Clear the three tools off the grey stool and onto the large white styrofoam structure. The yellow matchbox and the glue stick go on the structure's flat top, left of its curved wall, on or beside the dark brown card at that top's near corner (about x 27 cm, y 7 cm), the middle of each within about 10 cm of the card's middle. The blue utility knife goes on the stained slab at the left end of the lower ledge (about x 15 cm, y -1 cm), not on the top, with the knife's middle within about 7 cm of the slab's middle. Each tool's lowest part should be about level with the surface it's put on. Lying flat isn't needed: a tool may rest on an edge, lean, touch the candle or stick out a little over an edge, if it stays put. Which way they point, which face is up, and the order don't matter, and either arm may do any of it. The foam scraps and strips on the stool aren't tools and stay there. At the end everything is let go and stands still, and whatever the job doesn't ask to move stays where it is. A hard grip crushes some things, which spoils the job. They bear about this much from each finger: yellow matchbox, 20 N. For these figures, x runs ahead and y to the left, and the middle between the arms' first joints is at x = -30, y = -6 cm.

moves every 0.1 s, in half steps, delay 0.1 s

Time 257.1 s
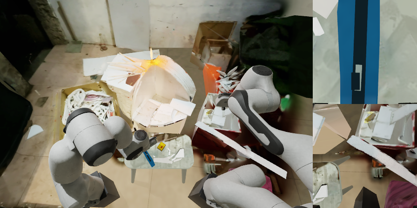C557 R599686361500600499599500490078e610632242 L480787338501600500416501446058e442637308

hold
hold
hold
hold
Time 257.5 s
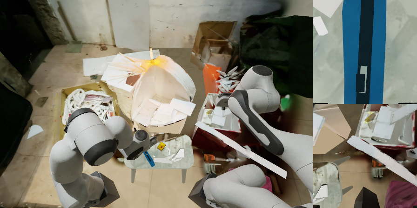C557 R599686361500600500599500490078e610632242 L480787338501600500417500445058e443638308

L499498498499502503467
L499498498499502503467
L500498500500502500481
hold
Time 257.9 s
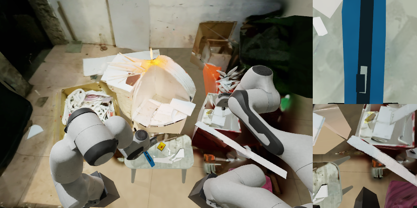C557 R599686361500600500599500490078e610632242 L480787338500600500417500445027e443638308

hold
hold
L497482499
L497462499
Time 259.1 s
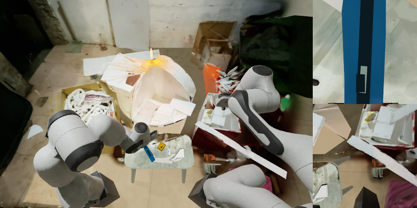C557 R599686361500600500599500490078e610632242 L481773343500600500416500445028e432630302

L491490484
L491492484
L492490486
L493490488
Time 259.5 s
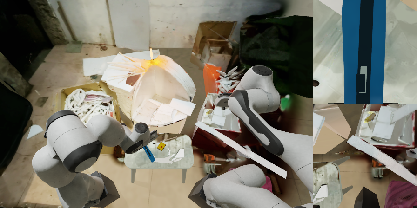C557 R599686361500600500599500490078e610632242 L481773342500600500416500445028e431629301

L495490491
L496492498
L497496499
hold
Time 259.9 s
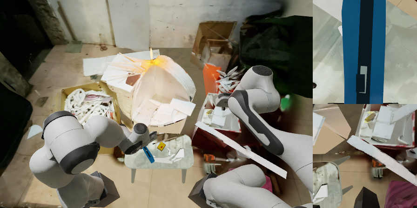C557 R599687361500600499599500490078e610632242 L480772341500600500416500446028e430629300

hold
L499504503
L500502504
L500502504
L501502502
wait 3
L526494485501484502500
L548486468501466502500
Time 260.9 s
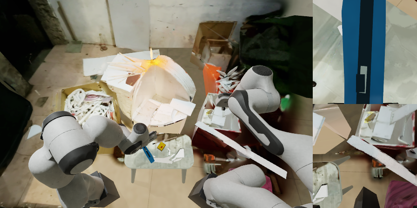C557 R599686361500600500599500490078e610632242 L480771341500600500417500445028e429628299

L566466455501448502500
L573448451501436502500
L562422460503420501500
L548402470503408501500
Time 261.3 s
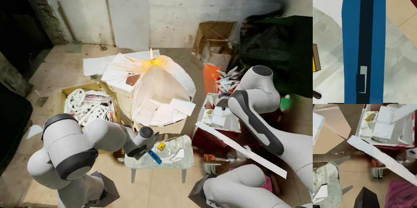C557 R599686361500600500599500490078e610632242 L488768334499600500434499425028e429627295

L525388488503398501500
L509380499503392501500
L495382515503388501500
L485386522503388501500
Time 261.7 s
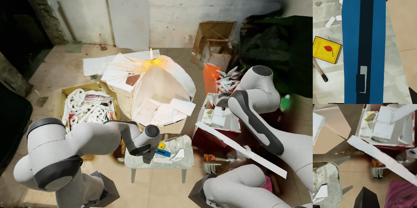C557 R599686361500600500599500490078e610632242 L493753331497600500480499402028e419624289

L479394533501388502500
L476402543501388502500
L473412557501388502500
L473418566500386500500
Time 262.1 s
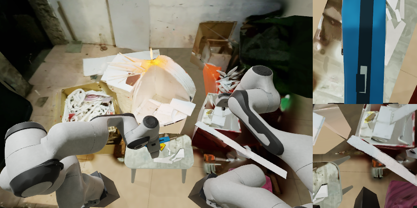C557 R599686361500600500599500490078e610632242 L491738335496600498538500407028e408622285

L478430577498386501500
L482440586498386501500
L494460598496386500500
L502476607496386500500
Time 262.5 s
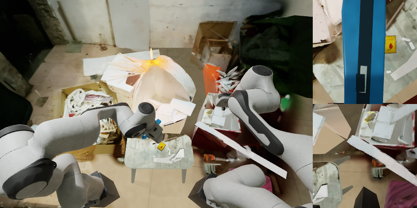C557 R599686361500600500599500490078e610632242 L486728346497600497583501444028e404622284

L517508617495388499500
L529534626493388500500
L538562619494402501500
L545582610496416500500
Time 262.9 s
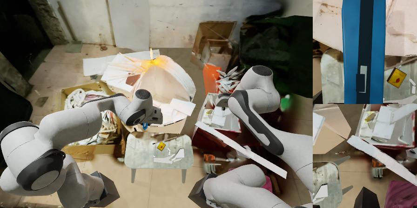C557 R599686361500600500599500490078e610632242 L485726361500600495600500498028e409622289

L540594586497444499500
L530600564499468498500
L520586546501484497500
L515570538501492495500
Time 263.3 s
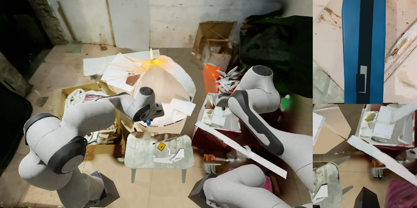C557 R599686361500600500599500490078e610632242 L488739371499600493597503525028e421626298

L512542530501494495500
L512520525501496495500
L513506523501498495500
L512502521502498492500
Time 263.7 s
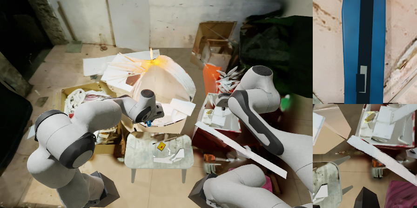C557 R599686361500600500599500490078e610632242 L488745373499600492596503527028e425628302

L511502519502498492500
L509504516501498495500
L508506514
L508506509
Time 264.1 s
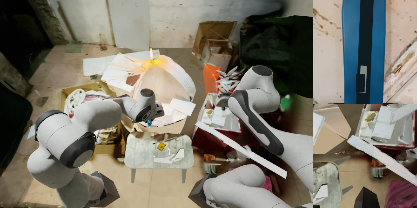C557 R599686361500600500599500490078e610632242 L489745375501600493596501529028e426628303

L507506505
L504504500
hold
hold
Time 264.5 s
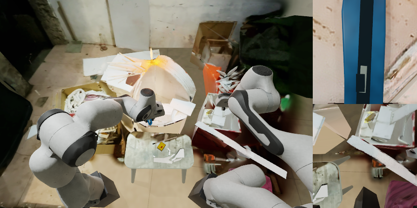C557 R599686361500600500599500490078e610632242 L490746376501600493596501528028e426629303

hold
hold
hold
L497500499500500500518
L497500499500500500518
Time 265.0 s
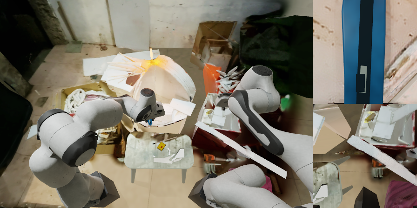C557 R599686361500600500599500490078e610632242 L490746376501600493596501528030e426629303

L499500498500500500512
hold
hold
hold
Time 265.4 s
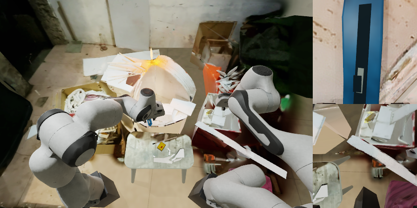C557 R599686361500600500599500490078e610632242 L490746376502600493596500528045e426628303

L500482496
L500462496
L504448484
L507436473
L521450444
L533468421502498503500
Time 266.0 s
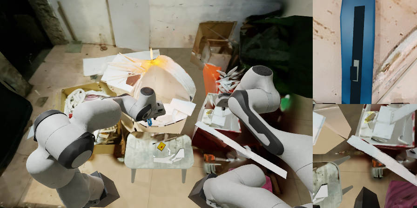C557 R599686361500600500599500490078e610632242 L492740374504600494596498527045e425627301

L544504396518498511527
L545534382534498515527
L544558387545484518515
L530554411537480513500
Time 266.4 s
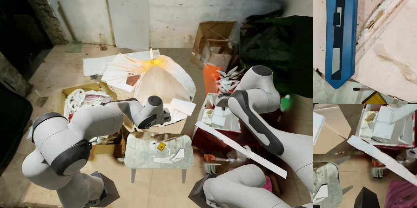C557 R599686361500600500599500490078e610632242 L501743360497600506596501528074e425627297

L526560425536470511500
L517548453530472508500
L527578450522448506500
L540606440514426504500
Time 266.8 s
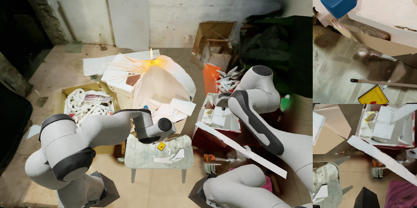C557 R599686361500600500599500490078e610632242 L504751349490598519592502539071e430628296

L550626451508418502500
L560636468508420502500
L556620498506438503500
L549600521505452501500
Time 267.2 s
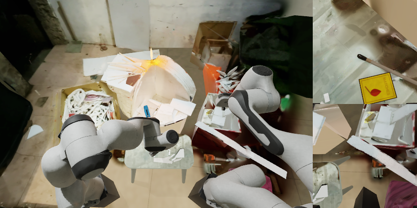C557 R599686361500600500599500490078e610632242 L509767340482597516571502570071e442634298

L536562527505470501500
L524530526506482499500
L518506520506490499500
L512494514506494499500
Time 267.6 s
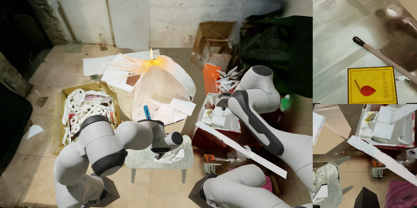C557 R599686361500600500599500490078e610632242 L513778341479597513561502579071e452642301

L509492511504494500500
L506494510504494500500
L504496507
hold
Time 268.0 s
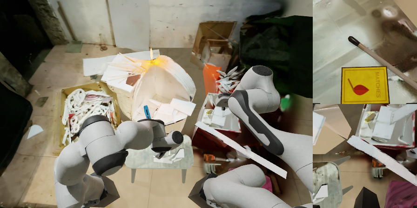C557 R599686361500600500599500490078e610632242 L514777343480597514559501581071e452642302

hold
hold
hold
hold
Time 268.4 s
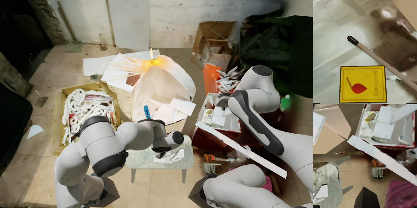C557 R599686361500600500599500490078e610632242 L514777343480597515558500581071e453642301

hold
hold
hold
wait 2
L495512503
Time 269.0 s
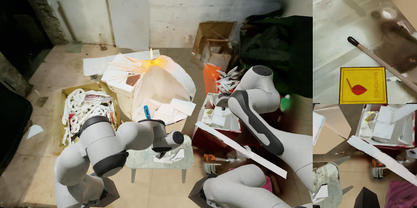C557 R599686361500600500599500490078e610632242 L514777343479597515558500581071e453642301

L491526505500496500500
L491534505
L494538506
L500534504
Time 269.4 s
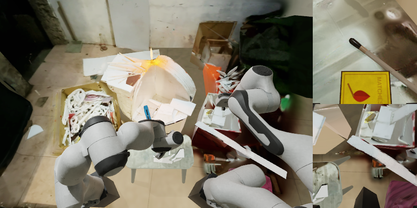C557 R599686361500600500599500490078e610632242 L512781343476596514557502582071e454644302

L504532502
L506530503
L508528502
L508520502
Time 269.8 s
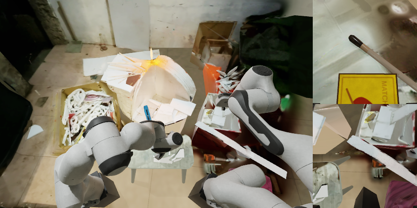C557 R599686361500600500599500490078e610632242 L512784343476596514557502582071e456646302

L508514502501500495500
L508508502501502495500
L508504502501502495500
L505502501501502495500
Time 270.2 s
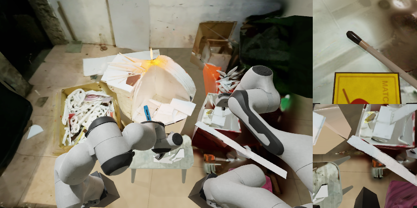C557 R599686361500600500599500490078e610632242 L512786343476596514556502583071e457647303

L505502501501502495500
L503502501
hold
hold
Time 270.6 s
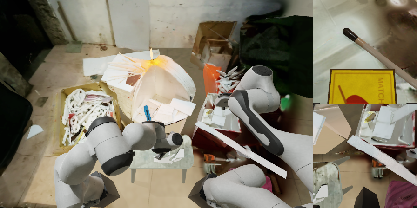C557 R599686361500600500599500490078e610632242 L513786344478596515557501582071e458647303

L496500498
L496500498
L495500499
L495498499
L496498500
